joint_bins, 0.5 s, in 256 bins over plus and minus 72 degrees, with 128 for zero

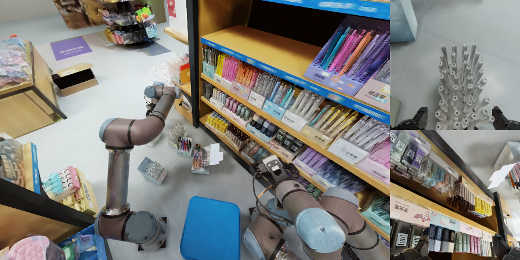R joints 127 -164 136 -113 -128 24, 150 -230 423, 86 -12 -50, 11 99 -5, 88. L joints 77 -43 52 -70 -80 19, 683 334 127, -43 27 -86, 55 84 -1, 87. Camera -129 68 966, 65 -4 -76, -9 -100 -3

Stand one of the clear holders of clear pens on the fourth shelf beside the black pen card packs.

128 128 128 128 128 128 255 128 127 130 127 128 128 243
